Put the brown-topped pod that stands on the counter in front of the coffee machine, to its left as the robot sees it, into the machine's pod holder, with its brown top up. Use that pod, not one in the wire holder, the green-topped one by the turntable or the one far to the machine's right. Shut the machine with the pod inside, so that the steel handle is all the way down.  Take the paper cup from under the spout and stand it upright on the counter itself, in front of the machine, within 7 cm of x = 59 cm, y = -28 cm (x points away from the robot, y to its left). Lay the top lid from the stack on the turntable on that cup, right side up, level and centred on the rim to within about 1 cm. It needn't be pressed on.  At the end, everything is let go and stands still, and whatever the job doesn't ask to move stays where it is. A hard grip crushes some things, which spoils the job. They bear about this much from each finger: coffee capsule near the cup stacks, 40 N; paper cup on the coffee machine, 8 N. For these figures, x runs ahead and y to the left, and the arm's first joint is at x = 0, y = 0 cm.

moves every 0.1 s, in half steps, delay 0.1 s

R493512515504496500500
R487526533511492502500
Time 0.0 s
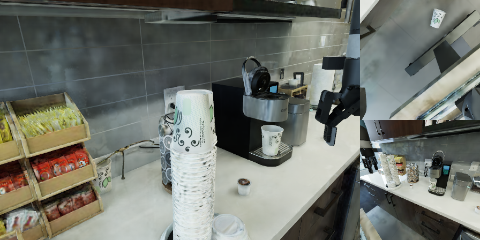C519 R583553354499600496599501488085

R473552566521482505500
R460576592530474506500
R447600620539466507500
R439616638546460508500
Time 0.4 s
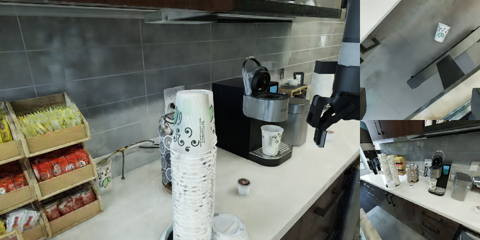C519 R580558361497600504600503494085

R433628651550456509500
R428634657553454510500
R427636660553454510500
R425636660553454510500
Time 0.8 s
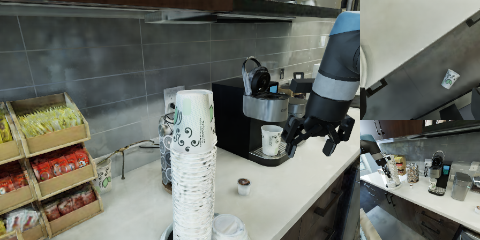C519 R572572380491597524599506512085

R425636660553454510500
R425636660553454510500
R431630647551456511500
R436622637548460510500
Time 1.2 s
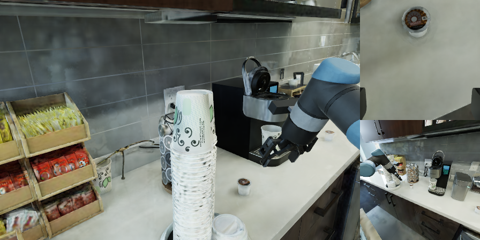C519 R564586398482590541595506530085

R449600609539466507500
R461582585530474506500
R475556554520482503500
R486538531511490502500
